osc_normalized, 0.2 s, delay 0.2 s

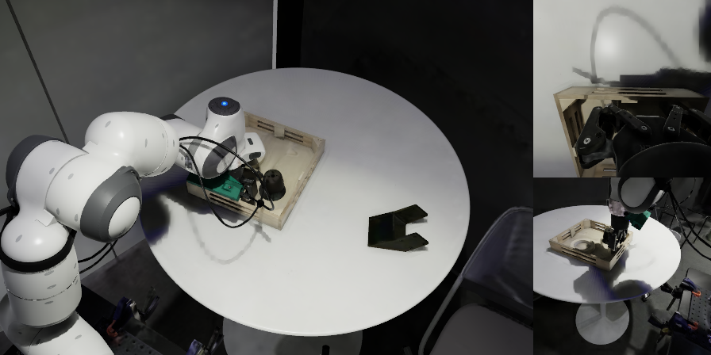R 551 -3 31, 0 1 -100, -10 100 1, 84. Camera -121 -517 1220, 52 31 -80, 52 -86 0

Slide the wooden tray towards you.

[-0.147, 0.004, 0.002, 0.000, 0.000, 0.000, -1.00]
